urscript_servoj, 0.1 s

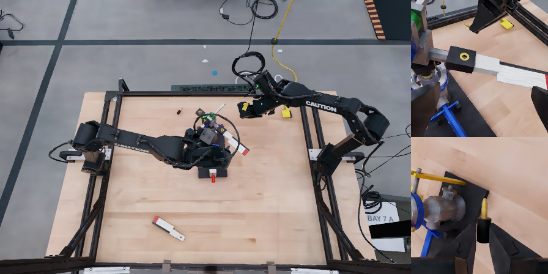R joints -40 88 59 -31 -20 36, 187 -136 128, 4 59 -81, 35 -76 -54, 11. L joints -9 110 95 -39 -41 -50, 41 -28 207, 58 -53 -61, -60 -79 11, 79. Camera -300 -2 1023, 40 2 -92, 1 -100 -2
servoj([-0.6905, 1.5328, 1.0383, -0.5450, -0.3481, 0.6330]) # right
rq_move(219) # right
servoj([-0.1489, 1.9138, 1.6509, -0.6859, -0.7222, -0.8797]) # left
rq_move(3) # left

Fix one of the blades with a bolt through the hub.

servoj([-0.6924, 1.4686, 0.9810, -0.4647, -0.4376, 0.9182]) # right
rq_move(255) # right
servoj([-0.1266, 2.0161, 1.9203, -1.0043, -0.6947, -0.8946]) # left
rq_move(1) # left
